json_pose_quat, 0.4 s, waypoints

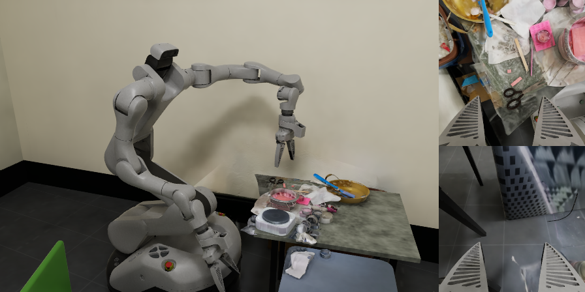R 429 -217 -214, 51 1 -86, 1 -100 -1, 119. L 453 327 121, 0 0 -100, -28 -96 0, 119. Base. Camera 993 -1368 842, -44 83 -34, 88 47 0
{"right": {"position": [0.429, -0.217, -0.214], "rotation": [0.005, -0.965, -0.005, -0.263], "gripper": 0.119}, "left": {"position": [0.453, 0.327, 0.121], "rotation": [0.000, 0.990, -0.140, 0.001], "gripper": 0.119}, "base": [0.000, 0.000, 0.000]}

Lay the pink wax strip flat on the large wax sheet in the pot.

{"base": [0.010, 0.000, 0.000]}
